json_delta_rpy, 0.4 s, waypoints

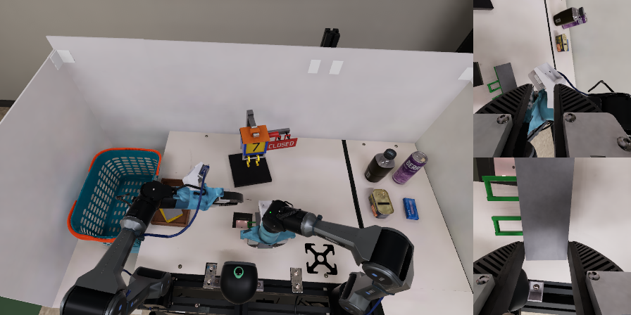R 144 -42 57, 2 5 -100, 10 -99 -5, 49. L 210 57 230, 24 -86 -44, -17 -49 86, 22. Camera -142 44 952, 57 2 -82, 6 -100 1

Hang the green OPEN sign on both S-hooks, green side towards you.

{"right": {"position": {"x": 28.8, "y": -4.3, "z": 54.9}, "rotation": {"roll": 6.0, "pitch": -6.7, "yaw": 18.8}, "grip": 0.08}, "left": {"position": {"x": 0.7, "y": -0.6, "z": -0.2}, "rotation": {"roll": 0.2, "pitch": -0.5, "yaw": -0.1}, "grip": 0.22}}
